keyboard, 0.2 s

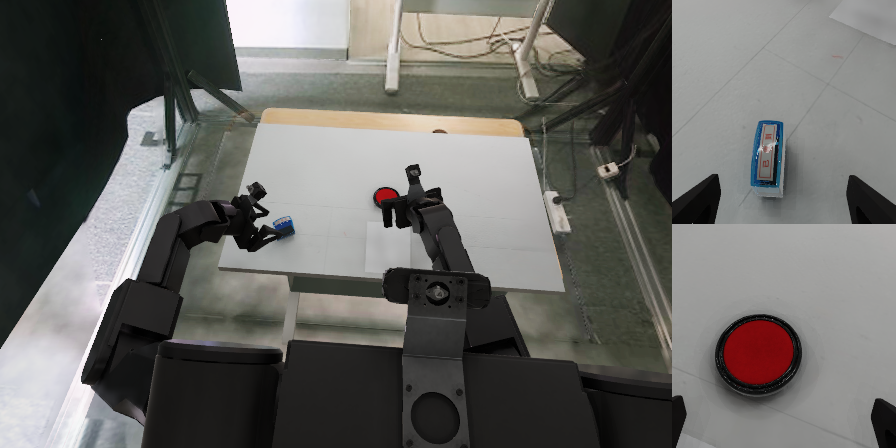R 165 830 664, -22 60 77, 96 0 27, 99. L -148 807 580, 68 62 40, 50 1 -87, 68. Camera 886, 0 81 58, 100 0 0

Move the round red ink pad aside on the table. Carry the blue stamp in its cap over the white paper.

R> a6 w1 L> a1 r1 w1 z2
